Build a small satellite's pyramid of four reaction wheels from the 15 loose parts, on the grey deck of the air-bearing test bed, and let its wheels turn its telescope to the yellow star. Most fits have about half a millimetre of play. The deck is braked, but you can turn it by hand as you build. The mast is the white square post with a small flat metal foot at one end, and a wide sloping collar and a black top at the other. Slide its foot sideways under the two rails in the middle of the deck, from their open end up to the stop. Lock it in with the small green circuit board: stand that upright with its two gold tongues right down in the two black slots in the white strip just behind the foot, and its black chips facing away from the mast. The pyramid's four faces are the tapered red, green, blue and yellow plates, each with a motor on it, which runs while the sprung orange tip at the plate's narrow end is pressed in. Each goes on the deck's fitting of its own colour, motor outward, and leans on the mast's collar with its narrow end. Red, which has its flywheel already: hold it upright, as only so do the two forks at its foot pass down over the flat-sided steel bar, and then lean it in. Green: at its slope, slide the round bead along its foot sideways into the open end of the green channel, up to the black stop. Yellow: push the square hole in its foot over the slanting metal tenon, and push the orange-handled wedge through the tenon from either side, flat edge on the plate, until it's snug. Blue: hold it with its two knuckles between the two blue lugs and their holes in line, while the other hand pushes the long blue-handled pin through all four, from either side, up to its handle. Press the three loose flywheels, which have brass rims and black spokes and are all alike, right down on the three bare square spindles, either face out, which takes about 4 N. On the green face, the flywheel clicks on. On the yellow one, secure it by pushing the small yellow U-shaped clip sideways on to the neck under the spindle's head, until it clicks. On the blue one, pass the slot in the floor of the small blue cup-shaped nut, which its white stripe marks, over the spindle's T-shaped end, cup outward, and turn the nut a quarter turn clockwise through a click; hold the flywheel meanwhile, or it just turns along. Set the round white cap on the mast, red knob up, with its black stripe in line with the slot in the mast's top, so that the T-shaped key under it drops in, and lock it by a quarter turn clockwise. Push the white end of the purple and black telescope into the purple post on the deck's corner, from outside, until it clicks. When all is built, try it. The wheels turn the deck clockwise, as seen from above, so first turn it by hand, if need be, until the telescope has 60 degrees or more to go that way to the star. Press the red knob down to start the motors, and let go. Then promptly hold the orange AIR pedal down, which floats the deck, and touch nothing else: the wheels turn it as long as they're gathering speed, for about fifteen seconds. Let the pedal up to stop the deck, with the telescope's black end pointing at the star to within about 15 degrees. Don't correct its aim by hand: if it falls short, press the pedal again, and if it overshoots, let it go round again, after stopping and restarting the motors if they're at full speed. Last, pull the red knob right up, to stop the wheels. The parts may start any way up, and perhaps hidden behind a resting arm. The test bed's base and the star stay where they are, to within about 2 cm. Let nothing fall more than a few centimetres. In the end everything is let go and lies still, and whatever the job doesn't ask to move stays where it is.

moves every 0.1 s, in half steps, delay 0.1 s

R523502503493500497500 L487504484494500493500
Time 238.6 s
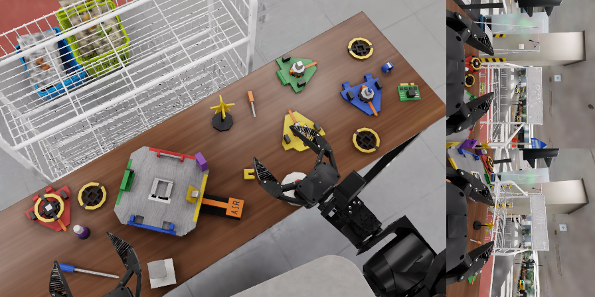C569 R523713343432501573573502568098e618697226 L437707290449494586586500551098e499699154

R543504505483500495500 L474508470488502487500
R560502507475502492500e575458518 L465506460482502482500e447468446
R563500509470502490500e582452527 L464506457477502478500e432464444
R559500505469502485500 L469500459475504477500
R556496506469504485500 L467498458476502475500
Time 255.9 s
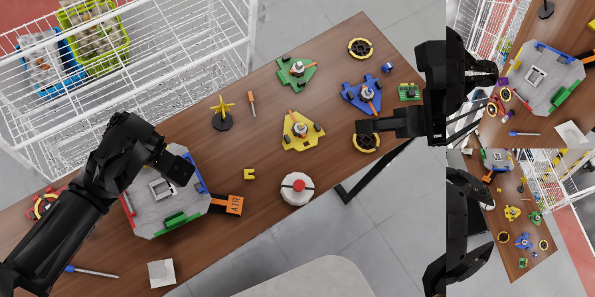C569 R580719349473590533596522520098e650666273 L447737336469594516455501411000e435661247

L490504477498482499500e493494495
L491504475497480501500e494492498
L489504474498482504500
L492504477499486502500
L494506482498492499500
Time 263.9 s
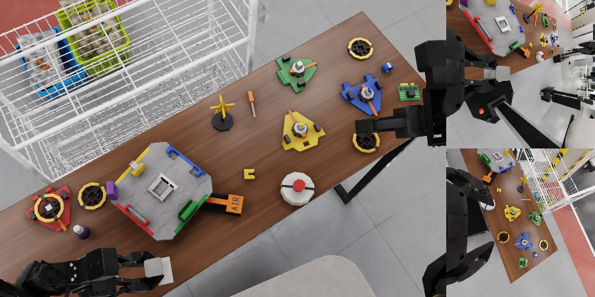C569 R580719349473590533596522520098e650666273 L473741278570570515521499402020e416665189

L502468501
L501486503
hold
hold
R489482489499500502500
R480462481498500506500
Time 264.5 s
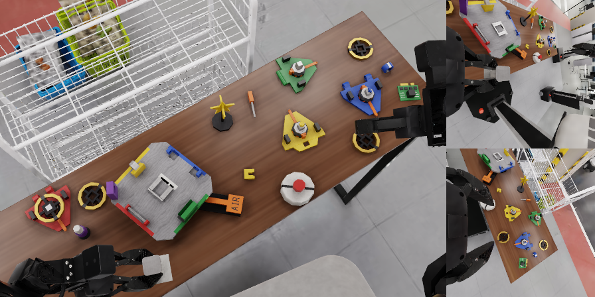C569 R579718348472591532596522520098e650666273 L473736278570570515521500402020e415662188

R460460475495496513460
R446468474493494517460
R443472475492492519460
R440478473491492522460
R435480473490492524470
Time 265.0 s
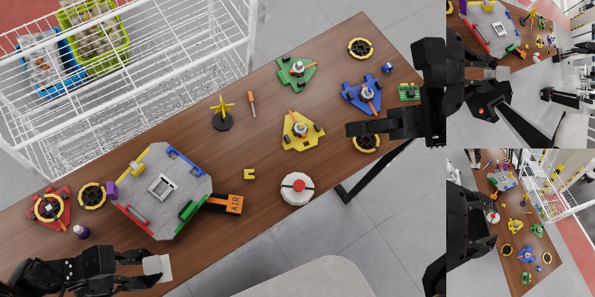C569 R568710342459588525591536522059e650665274 L473736278570569515521500402020e415662188

R446486478490494520480
R446486480488492523490
R438486477486490529500
R459492485492494519500
R457492484490492520500
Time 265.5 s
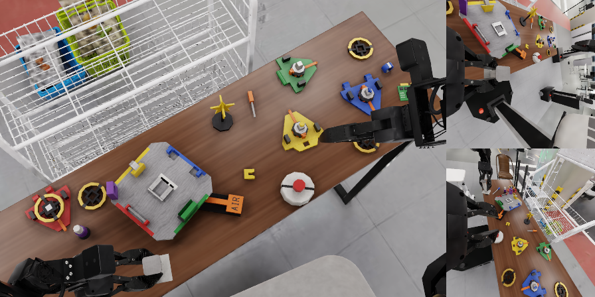C569 R553706336440579513579557523035e649666277 L473736278570569515521500402020e415662188

R438486477486490529500
R462494487491494518500
R460494486491494518500
R443490481486490529500
R434490475483486532500
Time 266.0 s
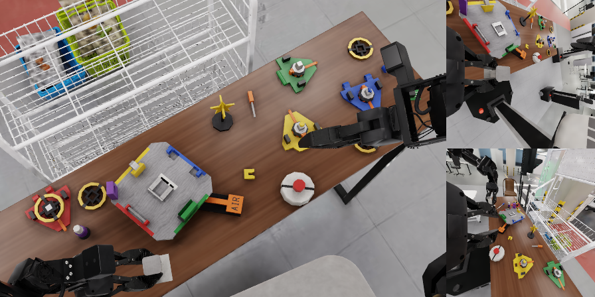C569 R540703331424565501563574522035e647668280 L473736278570569515521500402020e415662188

R434490477483488530500
R434490477483488530500
R433490474483486532500e474514537
R460494488491492518500e483506525
R460494488491492516500 L501484507504502500490
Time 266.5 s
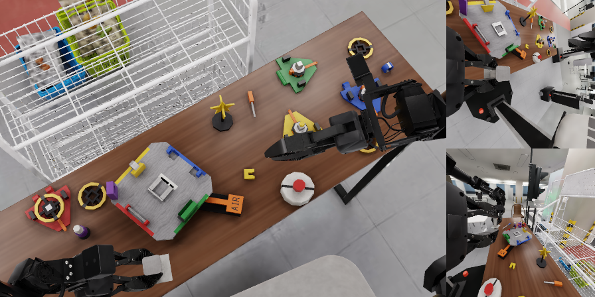C569 R523700324410541483538591515035e641672288 L473736278570569515521500402020e415662188

R441488480488490525500 L505468515510504497490
R455494484490492520500 L503472514510504497490
R452490485491492518500 L506476518514506497490
R439486481488490523500 L507472525521508496490
R444488479489490521500 L505476526521506496490
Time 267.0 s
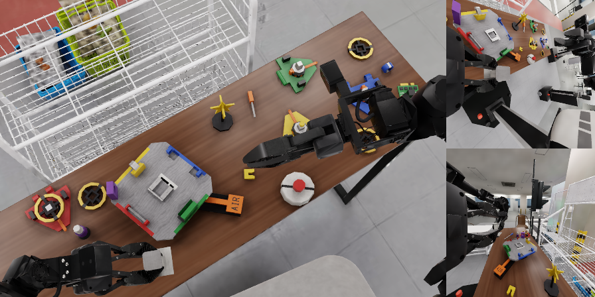C569 R511699320406523473521597509035e633679292 L474729282573566518516509402020e415662188

R445488482491492518500 L505480524519506495490
R437488480490492520500 L507480525524506495490
R434488475490490520500 L505480524524506495490
R439488479494492515500 L506480526526508495490
R441488480495494511500 L508476533533508494490
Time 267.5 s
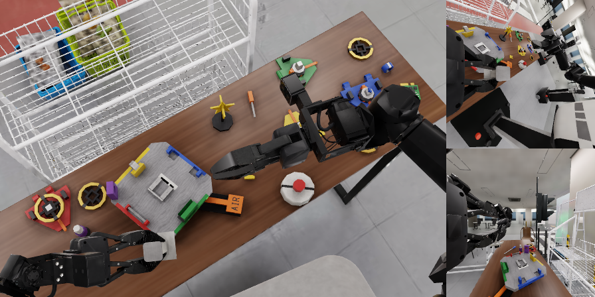C569 R497696314407505465505600501035e619690295 L476722288577558526511529405020e416663189

R464492487497498507500 L509474532536508496490
R487496495 L507478531536506496490
L509476532536506496490
L508478529536506497490
L507476531538504498490
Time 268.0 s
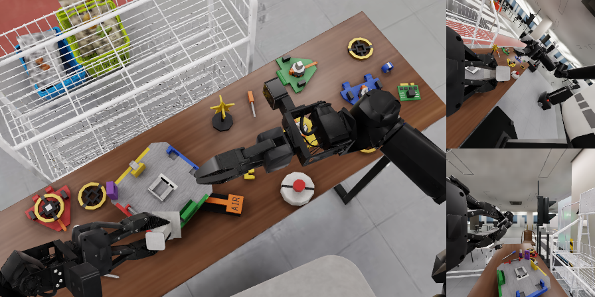C569 R491696312407501463501600500035e613693295 L479715296581545538505558419020e417667192

L507478531538504498490
L508478529536502497490
L507478531535502499490
L509476532537502500490
L509474532537500500490
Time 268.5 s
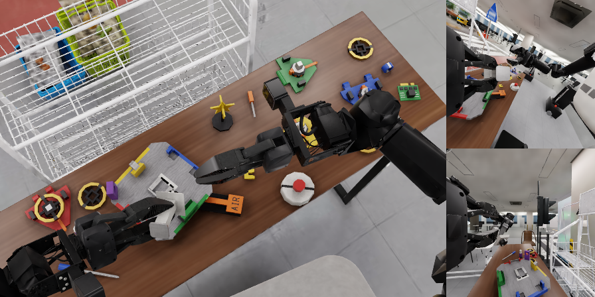C569 R491695312407500463500600500035e613694295 L481709303583530548503582443020e419672196

L509474532537498500490
L510474532539498501490
L512472535536498502490
L512470535536496502490
L512468535532496502490
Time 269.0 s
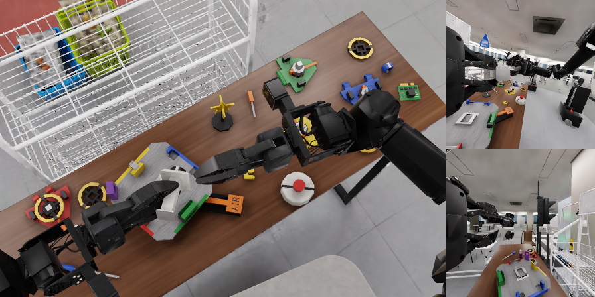C569 R491695312407500463500600500035e613694295 L484702312582514556501597475020e422678200

L512474529525496502490
L512478524520496499490
L509486515513498499490
L510490513509500499490e501500507
L508490512506498500490
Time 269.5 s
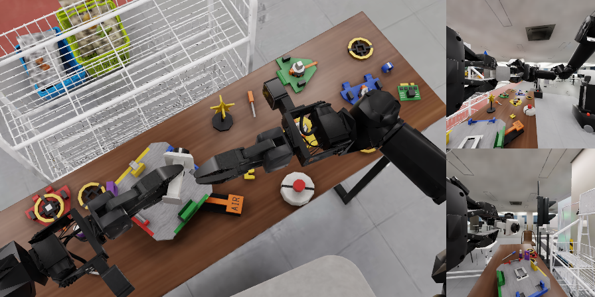C569 R491695312407500463500600500035e613694295 L486697318580504560500600493020e424681203

L509492510506498500490
L511492509506500500490
L511494511506500500490
L508490512507500499490
L503492508
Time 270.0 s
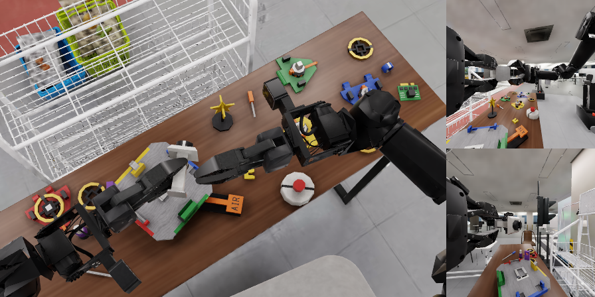C569 R491695312407500463500600500035e613694295 L488695321579502561499600498020e425681204

L500498504
hold
hold
hold
R486500497499496502500
R474500494499494502500
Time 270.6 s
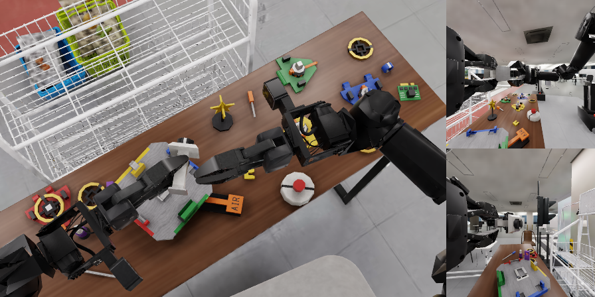C569 R490695312407500463500600500035e613694295 L488694321579501561500600500020e425682205

R471500492497494501500
R483500495
R487502495
R487502495
R485502494
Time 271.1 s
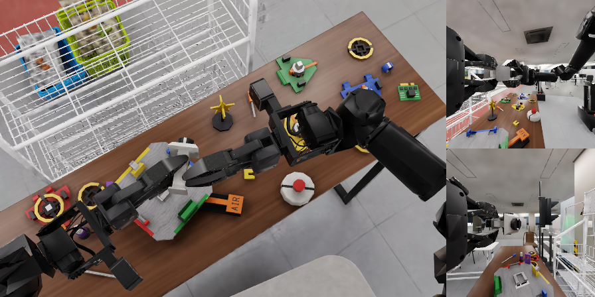C569 R485695310408499460499600498035e608695297 L488694321579500561500600500020e425682205

R491500496
R492500494
R488500493
R486500492
R493500495502498501472
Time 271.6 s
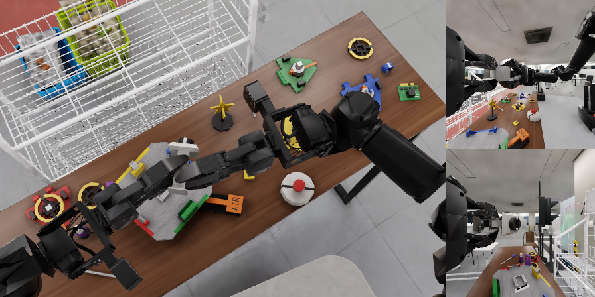C569 R482695309408499460499600498035e606696297 L488694321579500561500600500020e425682205

R498502499502498501472
R499500502500500500479
R499500502500500500488
R500500500500500500488
R500500500500500500488
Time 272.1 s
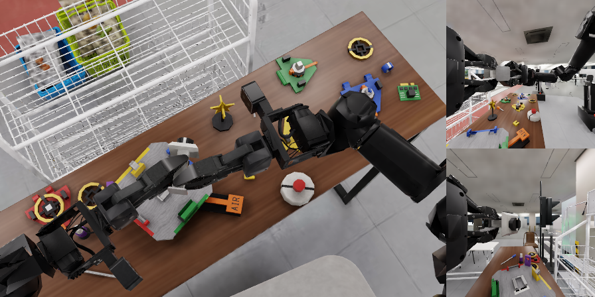C569 R482695309409499460499600499020e605696297 L488694321579500561500600500020e425682205

hold
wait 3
L501500498500500500514
L501500498500500500511
L500500500500500500509
hold
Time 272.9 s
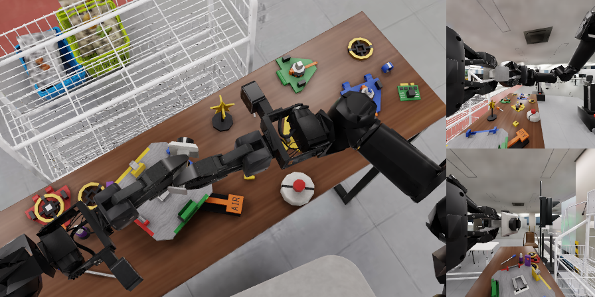C569 R482695309408499460499600499020e605696297 L488694321579500561500600500028e425682205

hold
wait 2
L490502494
L480502485
L472502480
L470502477
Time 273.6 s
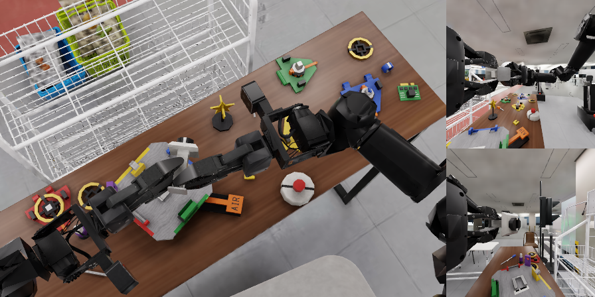C569 R482695309408499460499600499020e605696297 L486694319579500561500600500029e424681203

L478502485
L483502489
L486500488
L483502489
L487502490
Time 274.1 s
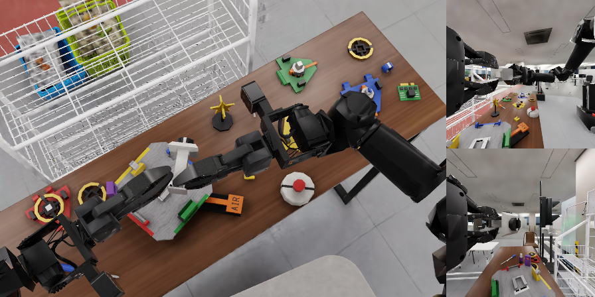C569 R482695309408499460499600499020e605696297 L481694316579500561500600500029e422679200

L487502490
L487502490
L487502490
L492502493
L495502496
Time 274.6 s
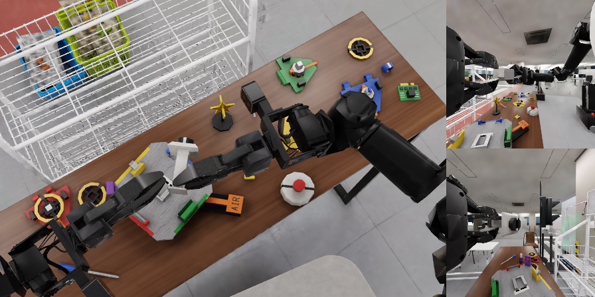C569 R482695309408499460499600499020e605696297 L478694313579500561500600500029e422677198

hold
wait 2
L477506493498498506500
L455510484496496509500
L438522488493492517540
L438532492491490522540
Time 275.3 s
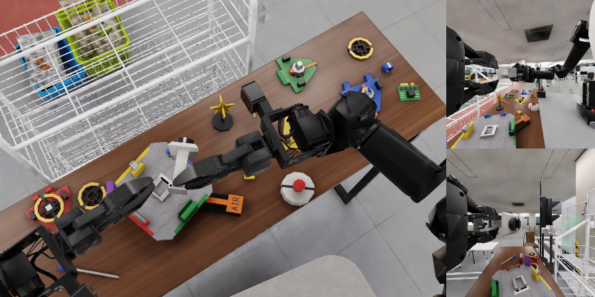C569 R482695309408499460499600499020e605696297 L471696311578505563495600498034e420675196

L451528497492492520540
L453530498491492522540
L446538500488490530530
L463524500492492520520
L470520500493492521509
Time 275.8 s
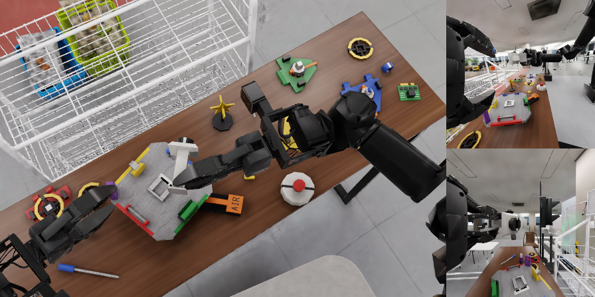C569 R482695309408499460499600499020e605696297 L457705310569527568475596487093e418669191

L459536500488490530500
R497508512504504500490 L452538500486490533500
R493516521511508500490 L455534503486492533500
R491524527520514499490 L457536504484492533500
R491530527527518498490 L457534504484492533500
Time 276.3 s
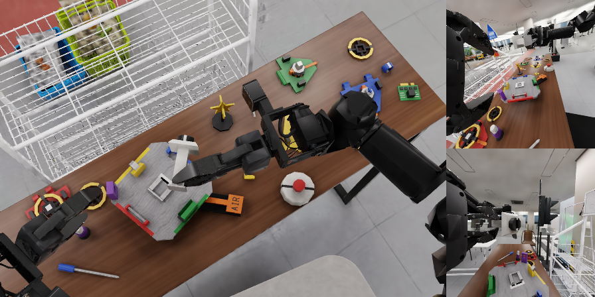C569 R481698312407502463500600506020e605697295 L446715310552552568452583473099e416665189

R493530523529520499490 L458534502486492533500
R494528519529520497490 L458534502486492533500
R494526515530518495490 L460536503484494533500
R493522517530518495490 L461534506483494532500e496494524
R494522515530518495490 L460534507483494532500e497494529
